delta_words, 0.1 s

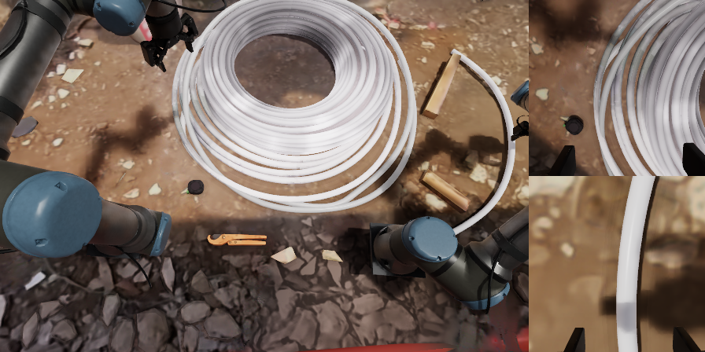R 1008 1109 561, 0 100 0, -96 0 26, 74. L -221 716 594, -1 100 0, 71 1 70, 88. Camera 1194, 2 94 35, 100 -2 0

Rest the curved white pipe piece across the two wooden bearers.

R left 1 down 33 near 1 tipaway 0 close 12 L right 0
